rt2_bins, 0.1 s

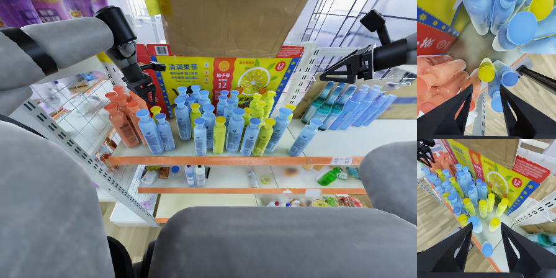R 492 -300 339, 57 58 -58, 72 -70 1, 54. L 530 292 225, 12 -13 -98, -70 -72 1, 52. Base. Camera 66 60 494, 69 0 -72, 1 -100 0

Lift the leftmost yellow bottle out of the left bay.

0 128 128 128 128 128 128 98 129 128 127 129 128 128 108 128 128 128
